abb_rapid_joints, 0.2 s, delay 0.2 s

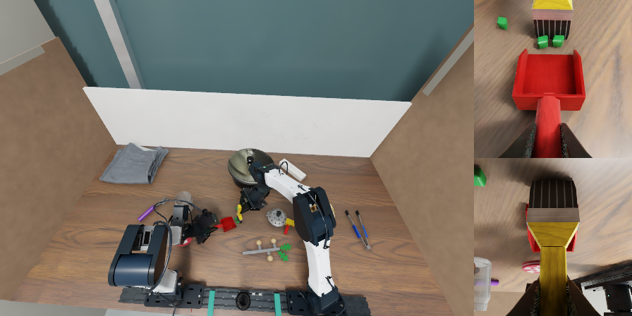R joints 27 124 96 -64 -38 89, 314 26 96, -30 54 -79, -88 -47 2, 17. L joints 2 87 19 8 47 51, 253 139 41, 38 -72 -59, -88 -47 2, 16. Camera -84 45 882, 67 1 -74, 5 -100 2
T_ROB_R: MoveAbsJ [27.2,123.8,96.0,-64.1,-38.2,88.7], vmax, fine, tool0;
T_ROB_R: g_MoveTo 16.7;
T_ROB_L: MoveAbsJ [1.9,86.8,18.8,8.1,47.3,50.6], vmax, fine, tool0;
T_ROB_L: g_MoveTo 15.7;

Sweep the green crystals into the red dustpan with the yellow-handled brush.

T_ROB_R: MoveAbsJ [29.0,123.9,95.6,-62.4,-38.3,91.8], vmax, fine, tool0;
T_ROB_R: g_MoveTo 1.3;
T_ROB_L: g_MoveTo 0.0;
